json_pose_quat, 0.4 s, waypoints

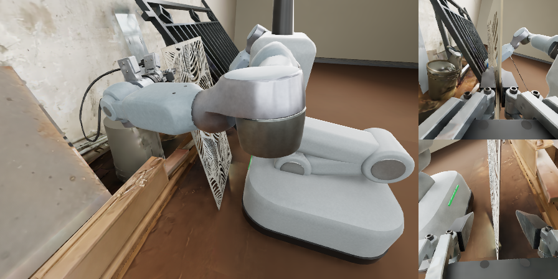R 275 -296 338, -16 90 -40, 96 4 -28, 60. L 350 168 691, 5 -100 3, -96 -4 26, 5. Camera 0 819 860, 26 -80 -55, -95 -31 0
{"right": {"position": [0.275, -0.296, 0.338], "rotation": [0.469, -0.633, -0.548, -0.283], "gripper": 0.060}, "left": {"position": [0.350, 0.168, 0.691], "rotation": [0.561, 0.562, -0.409, 0.450], "gripper": 0.005}}

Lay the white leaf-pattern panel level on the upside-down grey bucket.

{"right": {"position": [0.281, -0.260, 0.344], "rotation": [0.490, -0.609, -0.536, -0.318]}, "left": {"position": [0.350, 0.166, 0.697], "rotation": [0.562, 0.557, -0.410, 0.454], "gripper": 0.000}}
